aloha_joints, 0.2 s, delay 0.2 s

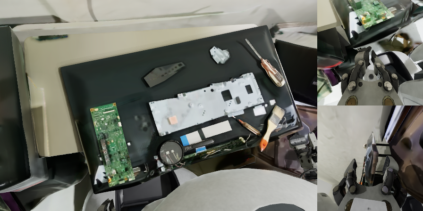R joints -109 -76 136 -46 43 -51 77, 164 -498 24, 100 5 -1, 0 -7 -100, 81. L joints 150 -86 -85 -94 104 -4 36, 48 181 5, 82 -29 -50, -33 -94 0, 0. Camera 177 179 911, 16 -20 -97, -14 -97 18
[2.618, -1.494, -1.492, -1.642, 1.808, -0.077, 0.630, 0.00, -1.900, -1.325, 2.368, -0.797, 0.751, -0.892, 1.339, 0.67]

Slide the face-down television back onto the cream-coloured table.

[2.612, -1.480, -1.506, -1.672, 1.791, -0.099, 0.599, 0.00, -1.869, -1.334, 2.337, -0.853, 0.678, -0.868, 1.259, 0.34]
